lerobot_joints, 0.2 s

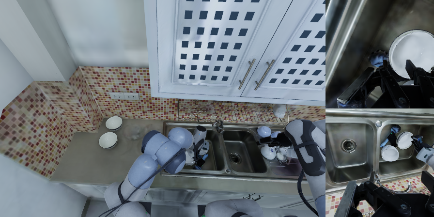R joints 7 -34 -46 -130 0 105 -37, 339 -500 566, 24 33 -91, -8 94 32, 88. L joints -41 36 -3 -111 -7 139 23, 411 -158 182, -18 3 -98, 86 50 -14, 41. Camera -105 68 1345, 67 3 -74, 5 -100 0
{"right_j1.pos": 6.6, "right_j2.pos": -34.3, "right_j3.pos": -46.2, "right_j4.pos": -129.6, "right_j5.pos": 0.4, "right_j6.pos": 105.1, "right_j7.pos": -36.8, "right_grip.pos": 100, "left_j1.pos": -40.5, "left_j2.pos": 36.4, "left_j3.pos": -2.6, "left_j4.pos": -110.6, "left_j5.pos": -6.8, "left_j6.pos": 138.6, "left_j7.pos": 23.0, "left_grip.pos": 46}

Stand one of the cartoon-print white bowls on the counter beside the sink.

{"right_j1.pos": 6.6, "right_j2.pos": -34.3, "right_j3.pos": -46.2, "right_j4.pos": -129.6, "right_j5.pos": 0.4, "right_j6.pos": 105.1, "right_j7.pos": -36.8, "right_grip.pos": 100, "left_j1.pos": -39.9, "left_j2.pos": 39.5, "left_j3.pos": -3.3, "left_j4.pos": -108.3, "left_j5.pos": -7.6, "left_j6.pos": 140.3, "left_j7.pos": 24.6, "left_grip.pos": 46}
